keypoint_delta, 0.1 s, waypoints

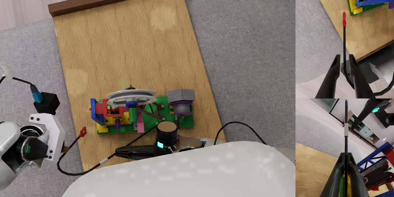R -55 669 21, -100 6 6, 1 -65 76, 3. L -176 650 28, 22 97 -5, 96 -23 -19, 13. Camera 781, 0 98 20, 100 0 0

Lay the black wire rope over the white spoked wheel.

R500489490499497504499503497 L500497500495502502503500500
